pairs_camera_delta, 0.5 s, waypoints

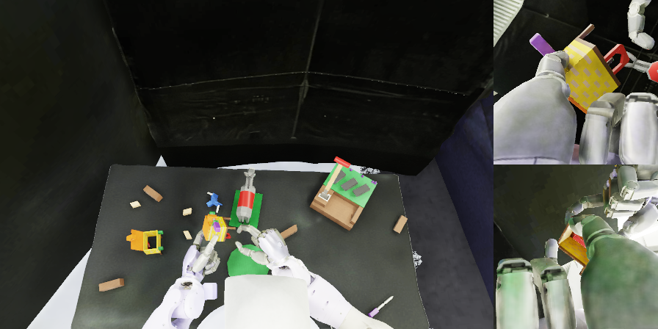R -26 239 1137, -93 -14 33, -14 99 2, 29, tips -41 -84 195, -37 -118 193, -18 -81 94, 4 -77 91, 19 -89 78. L -96 223 1083, 72 -70 -2, -18 -22 96, 66, tips -52 65 198, -52 145 197, -19 77 97, 5 76 97, 19 85 80. Camera 1285, 1 -48 -88

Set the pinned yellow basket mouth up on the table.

R: position x=+0 y=+0 z=+0 rotation rx=+0.0 ry=-0.1 rz=+0.0 grip=+2 thumb thumb_x=+0 thumb_y=+0 thumb_z=+0 index index_x=+0 index_y=+0 index_z=+0 | L: position x=-3 y=+22 z=+34 rotation rx=-16.6 ry=+21.1 rz=-8.0 grip=-18 thumb thumb_x=+0 thumb_y=-1 thumb_z=+0
